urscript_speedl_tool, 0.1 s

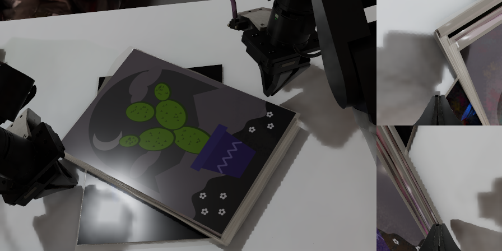R -20 688 496, -33 92 -23, 79 40 47, 0. L -319 703 385, 32 94 13, 81 -34 48, 0. Camera 727, -17 83 54, 98 20 0

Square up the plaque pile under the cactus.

speedl(in_tool([0.001, 0.024, 0.059, 0.01, -0.03, -0.02]), a=5) # right
rq_move(255) # right
speedl(in_tool([0.000, 0.000, 0.000, 0.02, 0.01, 0.02]), a=5) # left
rq_move(255) # left
